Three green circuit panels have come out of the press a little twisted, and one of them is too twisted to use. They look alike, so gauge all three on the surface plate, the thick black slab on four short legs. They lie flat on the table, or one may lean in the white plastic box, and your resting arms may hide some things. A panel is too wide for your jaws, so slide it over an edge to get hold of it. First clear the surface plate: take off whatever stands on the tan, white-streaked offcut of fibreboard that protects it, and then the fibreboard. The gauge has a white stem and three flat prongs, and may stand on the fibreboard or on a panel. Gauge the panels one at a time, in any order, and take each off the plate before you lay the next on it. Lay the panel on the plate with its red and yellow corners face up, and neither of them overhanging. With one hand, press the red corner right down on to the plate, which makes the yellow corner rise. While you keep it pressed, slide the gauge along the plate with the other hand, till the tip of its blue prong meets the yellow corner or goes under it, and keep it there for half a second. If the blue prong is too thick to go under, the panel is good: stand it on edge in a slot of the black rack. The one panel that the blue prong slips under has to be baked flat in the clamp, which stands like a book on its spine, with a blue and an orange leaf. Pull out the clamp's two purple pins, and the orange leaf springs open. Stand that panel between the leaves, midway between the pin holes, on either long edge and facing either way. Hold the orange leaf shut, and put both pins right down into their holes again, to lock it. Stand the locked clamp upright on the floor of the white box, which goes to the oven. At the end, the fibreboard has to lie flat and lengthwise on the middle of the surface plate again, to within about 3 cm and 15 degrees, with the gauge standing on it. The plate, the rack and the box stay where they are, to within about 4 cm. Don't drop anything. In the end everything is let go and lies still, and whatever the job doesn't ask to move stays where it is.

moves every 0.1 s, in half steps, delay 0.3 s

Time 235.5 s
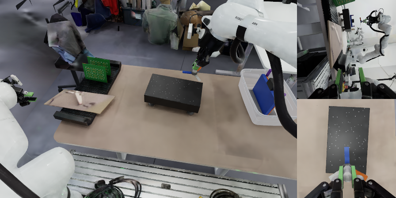C549 R550636417466594506517500599019e605571297 L353679411600499496499400499036e356621351

hold
hold
hold
hold
hold
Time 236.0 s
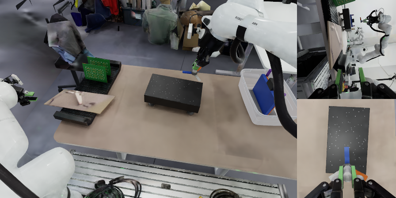C549 R550636417466594506517500599019e605571297 L354679411600500496500400500036e357621351

L502532500
L506566501
L522570500
L533550500
L543514500
L549502499
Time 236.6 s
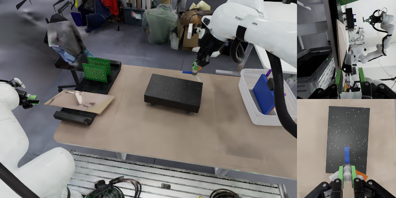C549 R550636417466594506517500599019e605571297 L355687411600499496499400500036e357623352

L552498496
L550500496
L528500497
L508500498
L496500499500498500464
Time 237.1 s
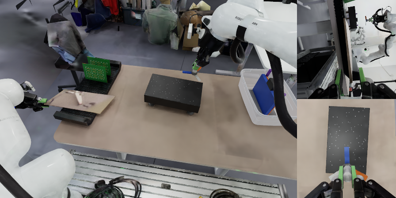C549 R550636417466594506517500599019e605571297 L366691411600500495499400500036e361619355

L498500500500500500464
L502500500500500500467
L502500500500500500476
L500500500500500500485
L500500500500500500493
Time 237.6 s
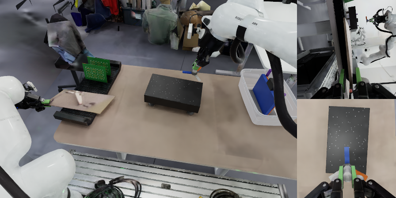C549 R550636417466594506517500599019e605571297 L369692410600500496500400500019e363617355

L500500500500500500494
L500500500500500500494
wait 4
L500474500
L500450500
L500430500
L502434500
L504466499
